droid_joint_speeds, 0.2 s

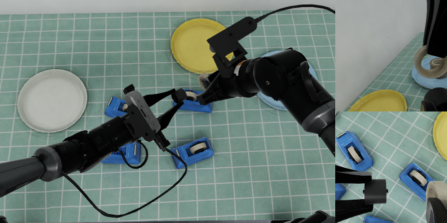R joints 26 80 -67 11 52 -15, 304 -115 229, 41 35 -84, 56 -83 -7, 11. L joints -45 89 -36 13 -42 13, 275 -37 198, 59 -79 -14, -78 -52 -34, 25. Camera -1 0 858, 35 -3 -93, -3 -100 3

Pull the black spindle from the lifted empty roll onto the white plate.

[-0.23, 0.14, -0.04, 0.09, -0.12, -0.17, 1.00, 0.14, -0.30, 0.14, -0.12, 0.53, 0.06, 0.78]
